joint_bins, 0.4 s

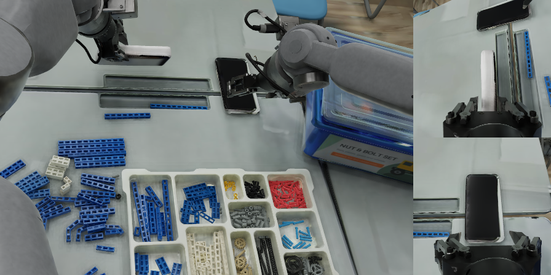R joints 23 59 -80 66 131 -31 38, 692 -188 51, 42 0 -91, 1 -100 0, 88. L joints -25 -75 90 -36 -48 -2 40, 772 77 87, 39 -42 -82, -91 -3 -42, 33. Camera 9 196 864, 55 -27 -79, -15 -96 22

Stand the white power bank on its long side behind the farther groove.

128 127 128 128 128 128 128 255 128 127 128 130 128 128 129 0
